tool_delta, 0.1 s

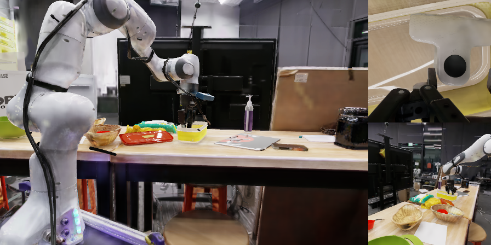R 15 185 1069, -3 100 -8, -46 -9 -89, 54. Camera 229, 0 14 99, 100 -2 0

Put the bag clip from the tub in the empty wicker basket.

R502490510502500499500
